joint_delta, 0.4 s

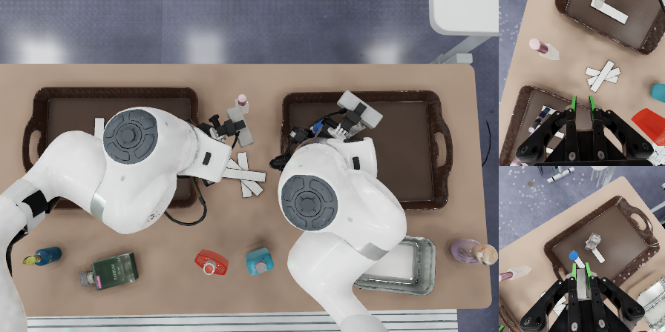R joints 43 12 -13 -113 -32 132 85, 594 -158 128, 42 -28 -86, -56 -83 0, 23. L joints 9 20 -39 -110 6 135 34, 568 78 89, 10 -20 -97, -91 -42 0, 31. Camera 465 13 854, 10 -3 -99, 0 -100 3

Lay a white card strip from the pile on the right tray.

R446454481431504605337478 L448559495555547466548499
